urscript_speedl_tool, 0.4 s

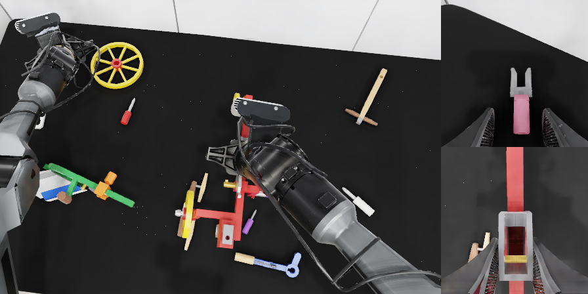R 42 664 241, -13 91 40, 98 18 -9, 23. L -357 787 538, -28 71 64, 92 1 40, 38. Camera 800, 0 93 36, 100 0 0

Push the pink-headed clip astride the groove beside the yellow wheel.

speedl(in_tool([0.000, 0.000, 0.000, 0.00, 0.00, 0.00]), a=5) # right
rq_move(255) # right
speedl(in_tool([-0.001, -0.001, 0.001, 0.00, -0.01, 0.01]), a=5) # left
rq_move(255) # left
